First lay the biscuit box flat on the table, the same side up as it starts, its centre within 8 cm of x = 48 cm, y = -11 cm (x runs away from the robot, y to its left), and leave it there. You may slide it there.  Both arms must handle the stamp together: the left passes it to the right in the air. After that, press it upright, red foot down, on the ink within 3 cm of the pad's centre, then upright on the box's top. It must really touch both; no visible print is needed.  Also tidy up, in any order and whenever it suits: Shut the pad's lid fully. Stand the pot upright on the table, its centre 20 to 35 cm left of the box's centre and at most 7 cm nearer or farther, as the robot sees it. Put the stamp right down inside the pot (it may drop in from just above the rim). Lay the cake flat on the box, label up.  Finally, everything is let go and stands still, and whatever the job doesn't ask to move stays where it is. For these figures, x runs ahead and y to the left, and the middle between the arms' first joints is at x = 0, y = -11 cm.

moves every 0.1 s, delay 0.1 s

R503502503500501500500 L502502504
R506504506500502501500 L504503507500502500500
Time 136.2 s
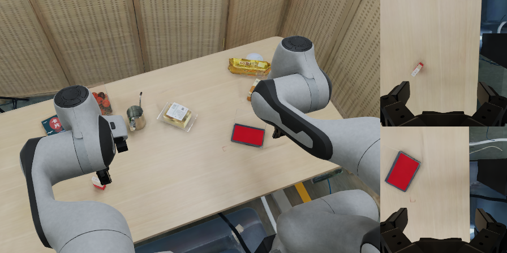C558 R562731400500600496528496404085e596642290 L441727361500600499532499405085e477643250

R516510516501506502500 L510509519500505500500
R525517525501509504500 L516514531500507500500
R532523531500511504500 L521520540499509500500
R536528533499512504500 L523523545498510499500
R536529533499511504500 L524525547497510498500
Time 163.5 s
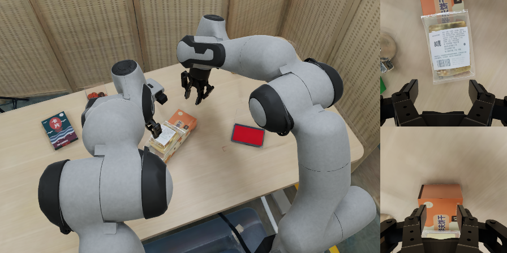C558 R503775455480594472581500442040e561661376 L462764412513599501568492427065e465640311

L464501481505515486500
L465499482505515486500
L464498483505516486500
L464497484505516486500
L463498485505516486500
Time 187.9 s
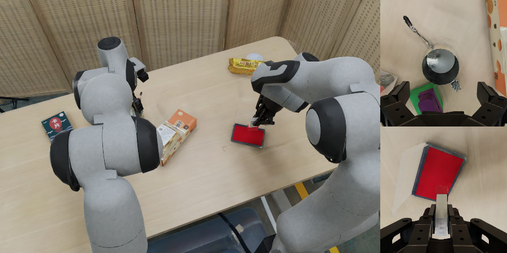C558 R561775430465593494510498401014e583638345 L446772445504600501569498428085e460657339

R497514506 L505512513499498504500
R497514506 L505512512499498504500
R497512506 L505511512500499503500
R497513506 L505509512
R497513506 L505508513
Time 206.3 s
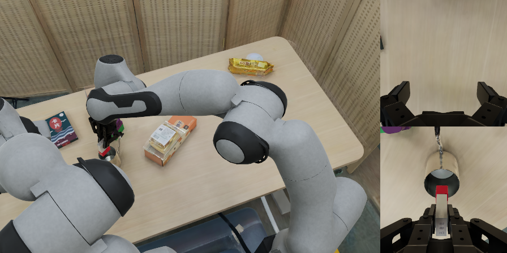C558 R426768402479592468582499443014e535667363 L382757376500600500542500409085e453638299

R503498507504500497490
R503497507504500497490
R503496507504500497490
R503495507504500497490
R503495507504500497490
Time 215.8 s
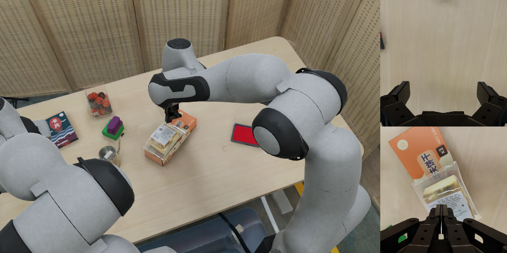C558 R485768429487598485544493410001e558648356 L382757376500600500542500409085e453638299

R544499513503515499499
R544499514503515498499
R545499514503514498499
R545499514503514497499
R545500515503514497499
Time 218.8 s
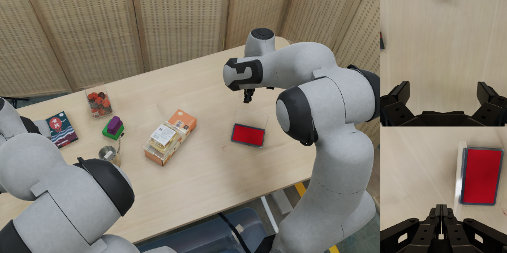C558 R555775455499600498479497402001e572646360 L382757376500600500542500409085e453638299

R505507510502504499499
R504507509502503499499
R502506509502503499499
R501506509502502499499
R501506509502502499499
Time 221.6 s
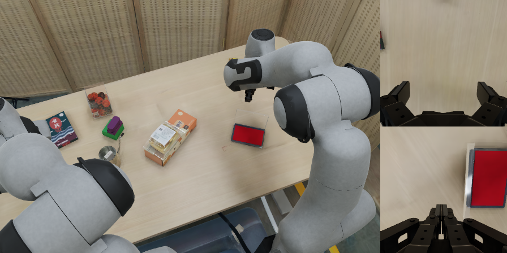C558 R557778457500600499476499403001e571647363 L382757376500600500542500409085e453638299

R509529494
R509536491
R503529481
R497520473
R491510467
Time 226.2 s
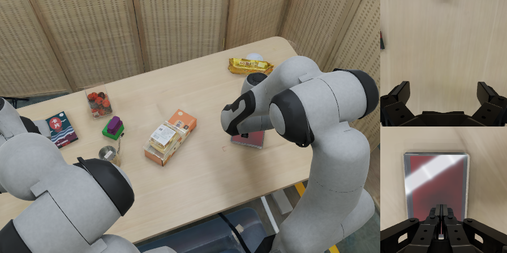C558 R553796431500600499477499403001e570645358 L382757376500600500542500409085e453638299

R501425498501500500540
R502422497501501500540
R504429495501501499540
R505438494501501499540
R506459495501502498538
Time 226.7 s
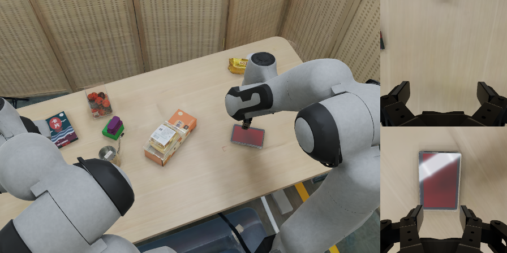C558 R552772431498600499478499402059e578638344 L382757376500600500542500409085e453638299

R507477497501502497526
R508490497500502497515
R509497498500501496500
R509497498500501496500
R509497498500501496500
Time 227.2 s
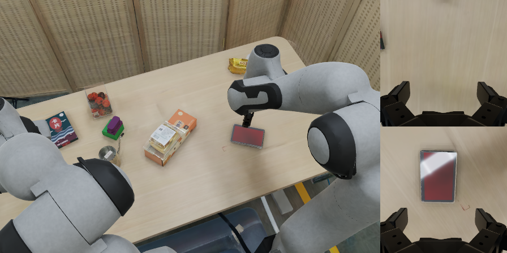C558 R552767431498600499478499402085e582637338 L382757376500600500542500409085e453638299

R507497499500501497500
R505496499
R503496500
R502496500
R501496500
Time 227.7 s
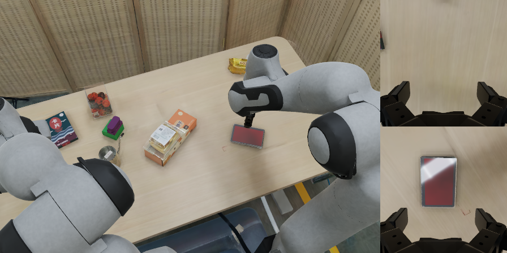C558 R553767430500600499477499403085e582637338 L382757376500600500542500409085e453638299

R501497500
hold
hold
hold
hold
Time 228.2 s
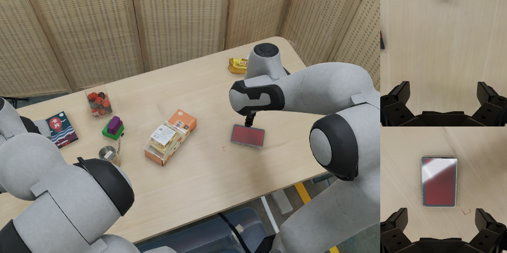C558 R554766431500600499477500403085e583637337 L382757376500600500542500409085e453638299

hold
hold
hold
hold
hold
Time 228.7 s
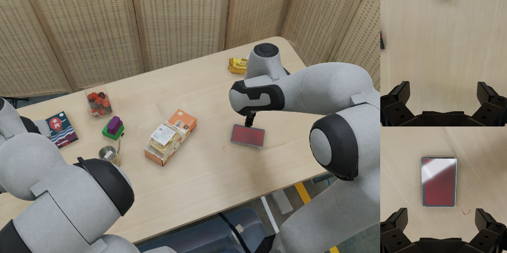C558 R554766430500600499477499403085e583637337 L382757376500600500542500409085e453638299

hold
hold
hold
hold
hold
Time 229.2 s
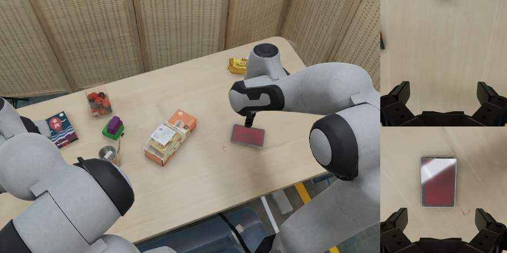C558 R554766430500600499477499403085e583637337 L382757376500600500542500409085e453638299

done
